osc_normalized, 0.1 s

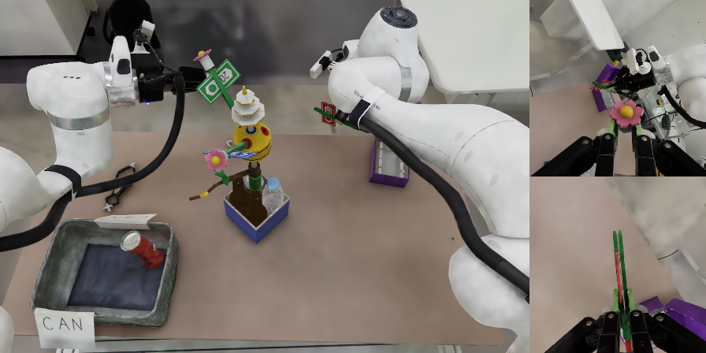R 665 -223 180, 14 12 -98, 84 -54 6, 9. L 628 84 358, 28 -93 -22, -48 -34 81, 19. Camera 28 -5 952, 51 -2 -86, -2 -100 0

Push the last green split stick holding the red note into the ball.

[0.000, 0.025, 0.002, 0.034, -0.006, -0.002, 1.00, 0.036, -0.025, -0.008, -0.010, -0.028, -0.012, 0.99]
